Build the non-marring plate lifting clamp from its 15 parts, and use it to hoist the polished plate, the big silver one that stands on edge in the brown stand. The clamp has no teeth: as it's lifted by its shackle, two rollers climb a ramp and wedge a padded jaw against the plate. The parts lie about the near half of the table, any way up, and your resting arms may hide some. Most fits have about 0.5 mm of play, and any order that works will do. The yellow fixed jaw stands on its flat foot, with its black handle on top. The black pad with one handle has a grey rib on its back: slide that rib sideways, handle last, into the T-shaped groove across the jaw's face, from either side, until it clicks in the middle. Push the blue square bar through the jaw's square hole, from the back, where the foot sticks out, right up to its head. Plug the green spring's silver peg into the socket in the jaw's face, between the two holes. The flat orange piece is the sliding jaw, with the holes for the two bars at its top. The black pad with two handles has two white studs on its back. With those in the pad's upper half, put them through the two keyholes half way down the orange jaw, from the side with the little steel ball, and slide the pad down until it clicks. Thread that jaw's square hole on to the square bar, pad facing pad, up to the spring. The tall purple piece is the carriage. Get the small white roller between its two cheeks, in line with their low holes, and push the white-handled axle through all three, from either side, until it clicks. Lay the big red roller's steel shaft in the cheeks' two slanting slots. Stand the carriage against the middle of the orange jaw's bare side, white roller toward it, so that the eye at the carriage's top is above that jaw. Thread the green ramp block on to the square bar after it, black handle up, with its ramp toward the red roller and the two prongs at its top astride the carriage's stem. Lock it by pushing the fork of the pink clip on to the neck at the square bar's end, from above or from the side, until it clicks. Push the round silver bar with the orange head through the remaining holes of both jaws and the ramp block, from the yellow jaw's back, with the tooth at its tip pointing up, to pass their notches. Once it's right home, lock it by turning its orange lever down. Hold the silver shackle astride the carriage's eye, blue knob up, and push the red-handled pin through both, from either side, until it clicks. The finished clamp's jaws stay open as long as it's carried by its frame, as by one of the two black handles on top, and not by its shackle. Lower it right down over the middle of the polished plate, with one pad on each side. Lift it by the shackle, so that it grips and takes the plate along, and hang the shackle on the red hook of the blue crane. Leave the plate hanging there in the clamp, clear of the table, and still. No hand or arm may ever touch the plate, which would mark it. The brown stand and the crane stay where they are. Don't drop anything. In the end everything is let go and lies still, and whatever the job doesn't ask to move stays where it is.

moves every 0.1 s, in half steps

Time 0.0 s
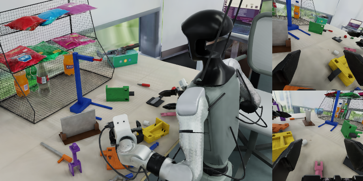C529 R528659510401503487487492599082e610645490 L493657466488513598596475515082e535649398

R500470500500500498500 L500472500
R502442500501500496500 L500442498496500499500
R503404505499502492500 L499408494492498499500
R503384509498504488500 L495390491488496500500
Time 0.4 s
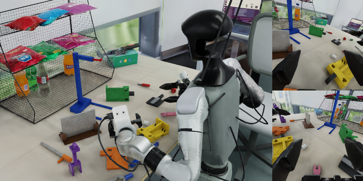C529 R529648511401508488487492599082e614640494 L492646465487516598596477517082e531645395

R508376515497506481500 L492382485484494500500
R513378518496506475500 L489382478480494499500
R522386532495508469500 L481388465474492498500
R528390543495510465500 L474394456470490496500
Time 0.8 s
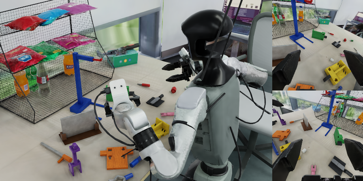C529 R532629514404525490488495599082e618624506 L489626462483530594596482523082e519631390

R534402554495514465500e500378540 L462404442468486495500
R536408560495514465500 L457410435468484497500
R537420566496514471500 L451428432470484500500
R535428564498512473500 L451442432470486500500
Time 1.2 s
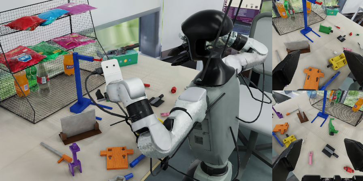C529 R538618523413549494494500600082e616605512 L483613452478551583594488532082e514611388

R531450553499512482500 L456462445478486501500
R532460557501512480500 L452472440478484501500
R537466564502514476500 L451476436475484502500
R532470559501512480500 L454478443477486505500
